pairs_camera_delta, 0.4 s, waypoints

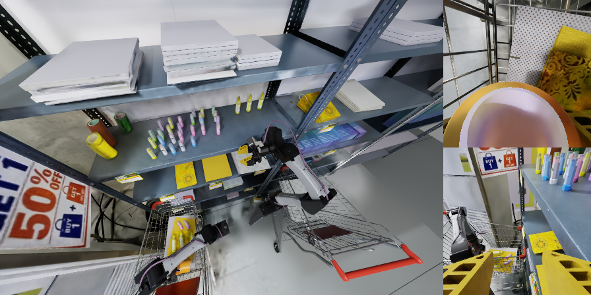R 96 47 657, -96 28 6, -19 -77 61, 46. L -342 867 933, -10 62 77, -26 -77 58, 65. Camera 970, 0 -60 -80

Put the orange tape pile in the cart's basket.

R: position x=+0 y=+0 z=+1 rotation rx=+0.0 ry=+0.1 rz=+0.1 | L: position x=+2 y=+16 z=+35 rotation rx=+2.6 ry=+7.0 rz=-4.4 grip=-41
